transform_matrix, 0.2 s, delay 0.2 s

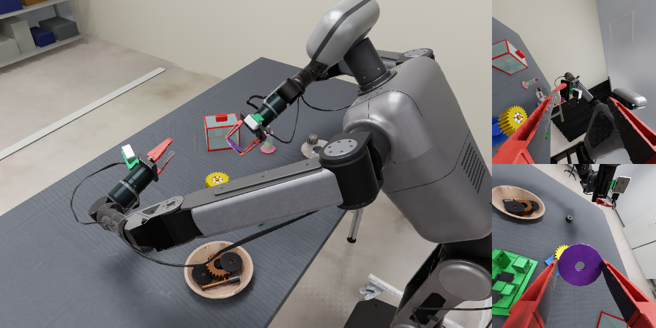R 414 6 205, 36 79 -50, 87 -8 49, 63. L 504 202 269, -10 -94 32, -36 33 87, 75. Camera -140 808 906, 42 -66 -63, -84 -54 0
right matrix: -0.352 0.866 0.356 0.414 0.605 -0.079 0.792 0.006 0.714 0.495 -0.496 0.205; gripper: 0.063
left matrix: 0.929 -0.357 -0.097 0.504 0.029 0.330 -0.944 0.202 0.369 0.874 0.317 0.269; gripper: 0.075

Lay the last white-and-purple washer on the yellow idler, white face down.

right matrix: 0.044 0.965 0.259 0.445 0.828 -0.180 0.530 0.060 0.558 0.191 -0.807 0.140; gripper: 0.022
left matrix: 0.929 -0.357 -0.097 0.504 0.028 0.330 -0.943 0.202 0.369 0.874 0.317 0.269; gripper: 0.076
